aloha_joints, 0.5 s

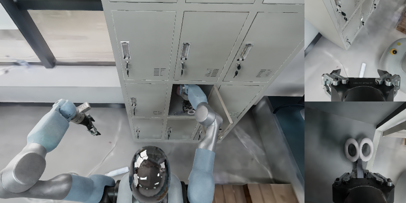R joints 44 75 -118 41 -130 -4 72, 644 -256 556, -6 -2 -100, -97 -22 6, 17. L joints 56 57 -15 -108 -84 19 57, 370 335 790, 14 -26 -96, -85 -52 1, 103. Camera -101 -7 1778, 56 1 -83, 2 -100 0
[0.976, 0.995, -0.263, -1.894, -1.465, 0.334, 1.003, 1.00, 0.775, 1.307, -2.057, 0.719, -2.262, -0.073, 1.253, 0.17]

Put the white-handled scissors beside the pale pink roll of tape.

[0.976, 0.995, -0.263, -1.894, -1.465, 0.334, 1.003, 1.00, 0.729, 1.319, -2.033, 0.626, -2.278, -0.108, 1.228, 0.00]
